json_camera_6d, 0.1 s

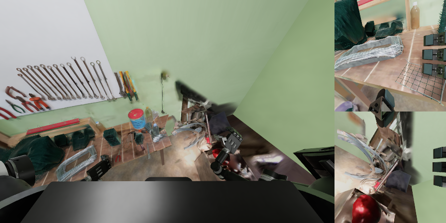R 489 218 866, -19 15 97, -98 7 -20, 114, tips -112 -40 144, -161 -173 131, -137 -196 131, -110 -214 122. L -632 525 839, -88 24 41, 10 -76 64, 92, tips -112 51 140, -140 150 135, -118 175 136, -92 193 128. Base. Camera 991, -1 -73 -68
{"right": {"position": [0.489, 0.218, 0.866], "rotation": [0.098, 0.987, -0.129, -0.978, 0.071, -0.197], "gripper": 0.114, "thumb": [-0.112, -0.040, 0.144], "index": [-0.161, -0.173, 0.131], "middle": [-0.137, -0.196, 0.131], "ring": [-0.110, -0.214, 0.122]}, "left": {"position": [-0.632, 0.525, 0.839], "rotation": [-0.466, -0.603, -0.647, 0.096, -0.762, 0.641], "gripper": 0.092, "thumb": [-0.112, 0.051, 0.140], "index": [-0.140, 0.150, 0.135], "middle": [-0.118, 0.175, 0.136], "ring": [-0.092, 0.193, 0.128]}, "base": [0.000, 0.000, 0.000]}

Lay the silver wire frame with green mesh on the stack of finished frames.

{"right": {"position": [0.489, 0.218, 0.866], "rotation": [0.098, 0.987, -0.129, -0.978, 0.072, -0.198], "gripper": 0.114, "thumb": [-0.112, -0.040, 0.144], "index": [-0.161, -0.173, 0.131], "middle": [-0.137, -0.196, 0.131], "ring": [-0.109, -0.214, 0.123]}, "left": {"position": [-0.630, 0.530, 0.835], "rotation": [-0.469, -0.604, -0.644, 0.092, -0.759, 0.645], "gripper": 0.092, "thumb": [-0.112, 0.050, 0.140], "index": [-0.140, 0.150, 0.135], "middle": [-0.118, 0.175, 0.136], "ring": [-0.092, 0.193, 0.128]}, "base": [0.000, 0.000, 0.000]}
